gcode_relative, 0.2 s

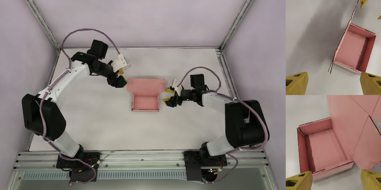R 309 -131 95, 27 83 -49, 94 -34 -6, 57. L 354 86 199, 18 -62 -76, -93 -35 7, 61. Camera -112 -3 852, 49 -1 -87, -1 -100 0

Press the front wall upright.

T1 G91 G1 X-15.0 Y14.3 Z-5.9 A-4.5 B0.9 C3.5 S51.0
T2 G91 G1 X0.0 Y0.0 Z0.0 A0.0 B0.0 C0.0 S61.5
